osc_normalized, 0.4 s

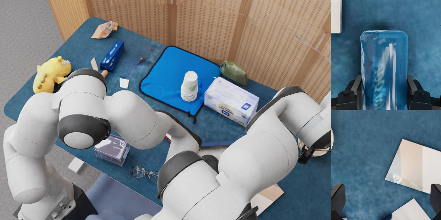R 505 -463 288, 0 -2 -100, -100 3 0, 85. L 269 -229 25, -1 0 -100, -94 34 0, 39. Camera -118 -309 1319, 43 26 -86, 52 -86 0

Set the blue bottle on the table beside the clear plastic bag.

[0.000, 0.000, 0.000, 0.000, 0.000, 0.000, -1.00, 0.000, 0.002, -0.003, 0.000, 0.000, 0.000, 1.00]
